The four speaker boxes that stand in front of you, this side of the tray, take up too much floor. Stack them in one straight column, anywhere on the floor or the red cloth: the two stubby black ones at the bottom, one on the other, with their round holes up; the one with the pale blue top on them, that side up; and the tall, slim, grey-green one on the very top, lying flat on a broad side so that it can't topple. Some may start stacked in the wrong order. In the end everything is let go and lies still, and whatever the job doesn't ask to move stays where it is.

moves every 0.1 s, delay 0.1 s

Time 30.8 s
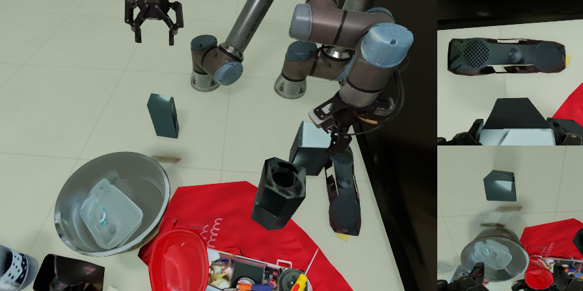C554 R458592400493587451599500485088 L580636352500600500482500402081

L498419499
L497412497
L486416485500499500490
L476422473
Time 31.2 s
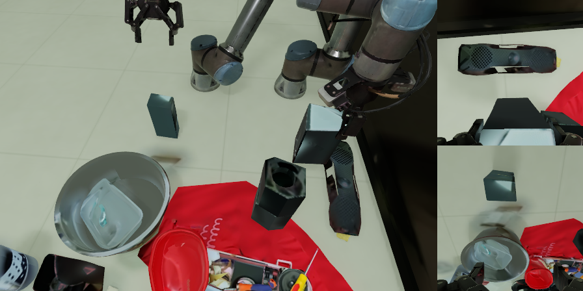C554 R458592400493587451599500485088 L580618351500600499482499402081

L466432461500498500490
L460440453500497500490
L462451456
L466461460
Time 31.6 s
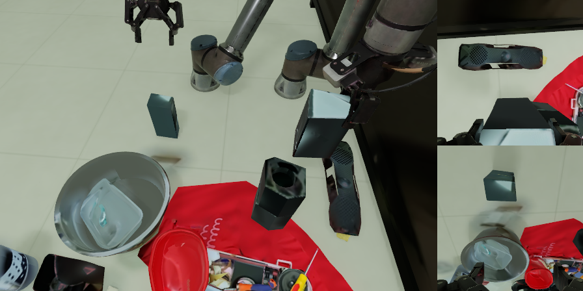C554 R458592400493587451599500485088 L573600343500600499483499401081

L476474472
L484484482
L491492490
L495496495
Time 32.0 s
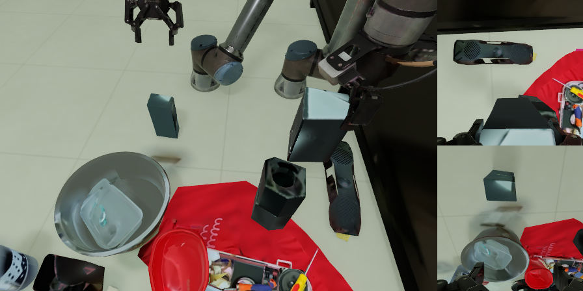C554 R458592400493587451599500485088 L567593336500600499484499401081

L497499497
L498499498
hold
hold
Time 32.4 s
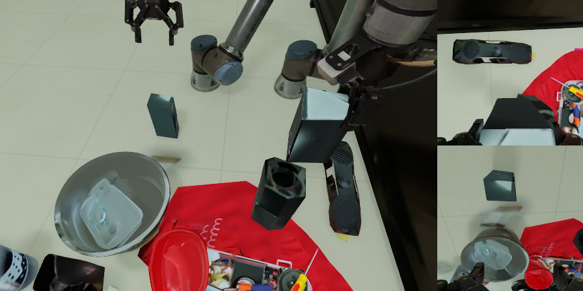C554 R458592400493587451599500485088 L566592335500600499484499401081

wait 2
L495501495
L492502491
L490502489
L488502486
L486503484
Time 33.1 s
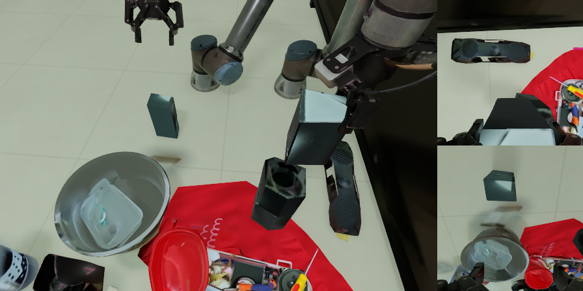C554 R458592400493587451599500485088 L564593333500600499484499401081

L485503483
L486503484
L486504483
L486505483
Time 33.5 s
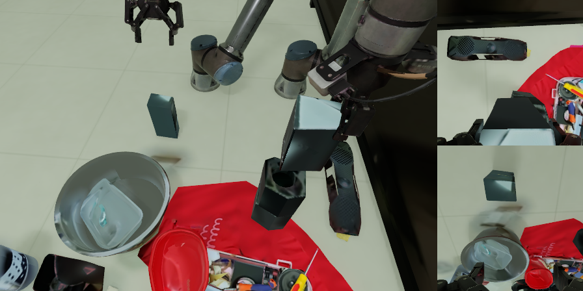C554 R458592400493587451599500485088 L561593329500600499484499401081

L485506483
L487505485
L487507485
L487509485
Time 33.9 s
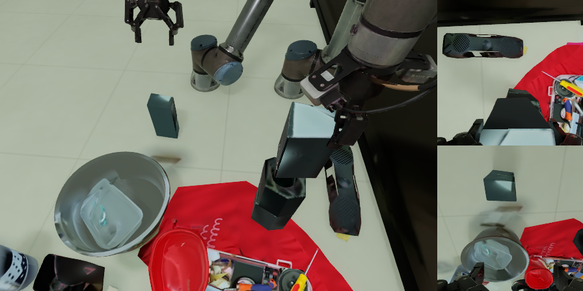C554 R458592400493587451599500485088 L558594325500600499484499401081

L488510486
L490513488
L492516490
L494517493
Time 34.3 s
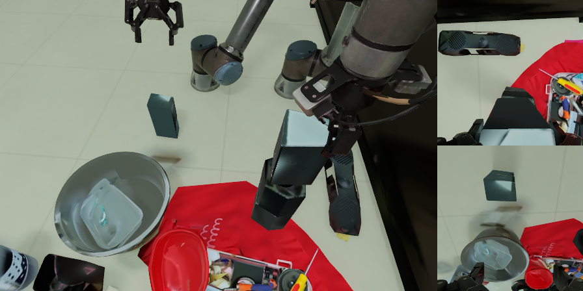C554 R458592400493587451599500485088 L555597322500600499484499401081

L497518496
L498516498
L499513499
L500509500500499500514
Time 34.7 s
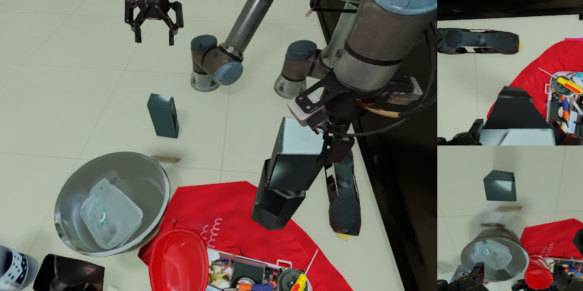C554 R458592400493587451599500485088 L554601321500600499484499401081

L500506500500499500507
L500503500500500500507
L500501500500500500507
L500491501500500500507
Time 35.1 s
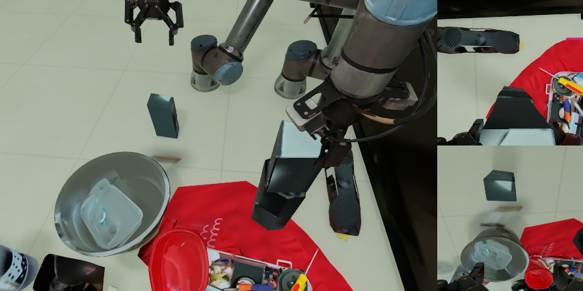C554 R458592400493587451599500485088 L554603320500600500485500401084

L501483501
L502467501
L503454501
L519444504
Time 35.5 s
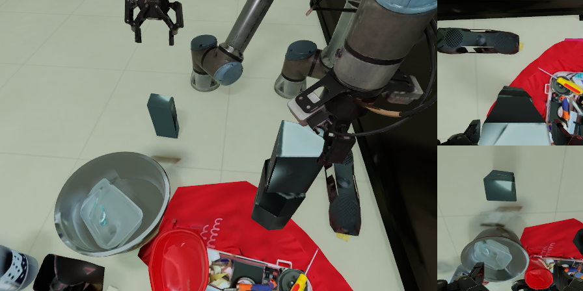C554 R458592400493587451599500485088 L554599320500600499485499401087

L535437507
L551438510
L562441513
L560451512
